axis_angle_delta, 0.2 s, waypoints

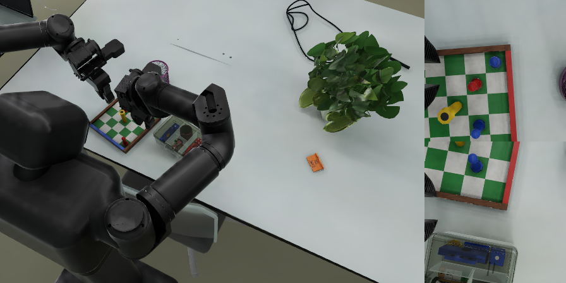R 405 44 99, 8 3 -100, -3 -100 -3, 23. L 433 213 109, 7 -4 -100, -30 -96 2, 23. Camera -166 -492 1236, 46 23 -86, 44 -90 0

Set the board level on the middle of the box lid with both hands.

right position: 0.1 1.0 0.0; rotation: 0.01 0.36 -0.93 3.4; gripper: 2.4
left position: 0.5 1.1 -0.7; rotation: 0.47 0.47 0.74 2.4; gripper: 2.4
